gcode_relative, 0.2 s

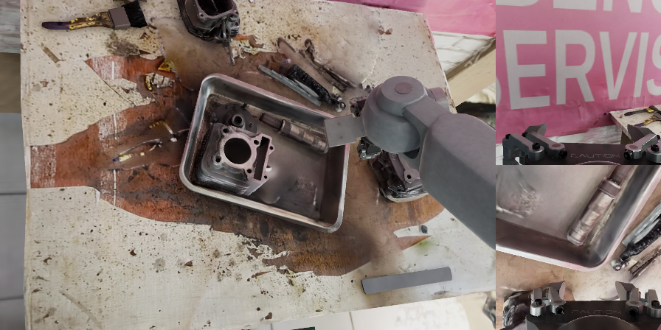R 497 -561 113, 34 -40 -85, 94 16 30, 65. L 419 311 253, 92 -29 -25, -29 -96 1, 101. Camera 146 -2 847, 33 -38 -86, -13 -92 36

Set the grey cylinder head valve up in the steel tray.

T1 G91 G1 X-4.2 Y-9.2 Z1.5 A-5.5 B-0.2 C6.1 S70.6
